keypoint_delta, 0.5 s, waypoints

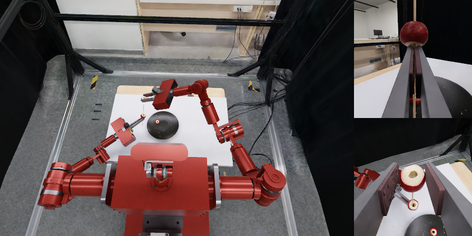R -153 921 630, -85 50 16, 26 12 96, 29. L -190 1110 608, 81 -17 55, 56 -1 -83, 1. Camera 1257, 1 87 49, 100 -2 0

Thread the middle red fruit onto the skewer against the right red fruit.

R491556494501502505499500496 L500500500497500503503500496
